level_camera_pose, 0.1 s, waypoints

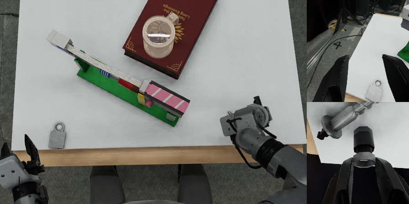R 287 902 128, 46 87 14, -28 -1 96, 25. L -292 744 48, -36 35 86, 92 1 38, 42. Camera 952, 0 98 18, 100 0 0
R572725282546587514472499596025 L427686262464535586592501538042

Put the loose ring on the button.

R571727282546587515471499596000 L427686262464535587592501538042
